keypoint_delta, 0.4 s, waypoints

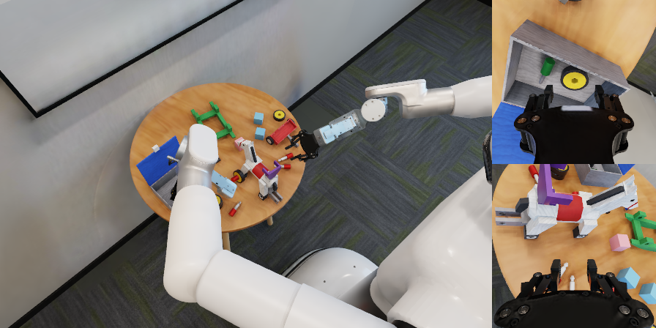R 145 829 524, -77 62 -11, -43 -40 81, 28. L -197 878 430, -32 94 11, -28 1 -96, 56. Camera 932, 0 86 50, 100 0 0

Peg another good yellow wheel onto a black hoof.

R515521486505511523543545533 L502506500496499493499501502
